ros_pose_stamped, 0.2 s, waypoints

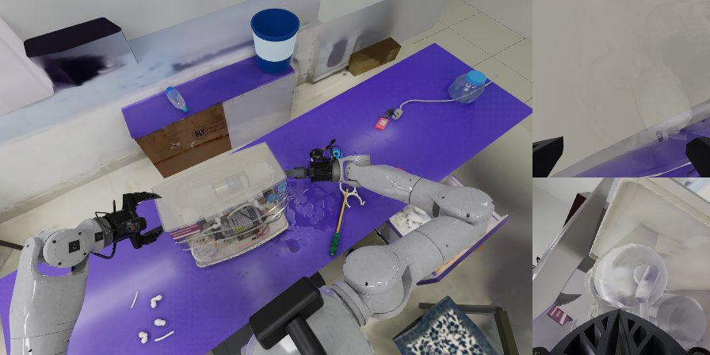R 391 -246 248, 52 85 -4, 40 -28 -87, 0. L 474 147 293, 20 -69 -69, -77 32 -55, 89. Camera 82 29 1018, 39 -25 -89, -55 -84 0
right_pose: {position: {x: 0.3906, y: -0.2459, z: 0.2476}, orientation: {x: -0.721, y: 0.015, z: -0.348, w: 0.600}}
right_gripper: {position: 0.0000}
left_pose: {position: {x: 0.4740, y: 0.1472, z: 0.2932}, orientation: {x: 0.438, y: -0.809, z: 0.384, w: 0.084}}
left_gripper: {position: 0.0891}

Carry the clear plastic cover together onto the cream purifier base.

right_pose: {position: {x: 0.3898, y: -0.2379, z: 0.2446}, orientation: {x: -0.714, y: 0.005, z: -0.344, w: 0.610}}
left_pose: {position: {x: 0.4726, y: 0.1376, z: 0.2903}, orientation: {x: 0.427, y: -0.809, z: 0.394, w: 0.085}}
left_gripper: {position: 0.0875}
